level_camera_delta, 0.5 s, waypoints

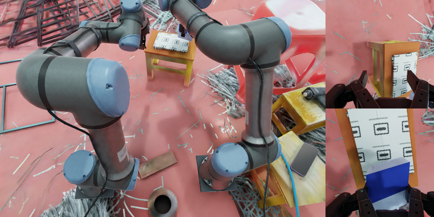R 133 736 943, 0 100 1, 38 -1 92, 57. L -80 685 813, 10 90 42, 20 -43 88, 75. Camera 1106, 1 86 51, 100 -1 0

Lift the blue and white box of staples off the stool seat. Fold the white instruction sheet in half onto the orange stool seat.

R428527518499495500459 L432462469500501500513
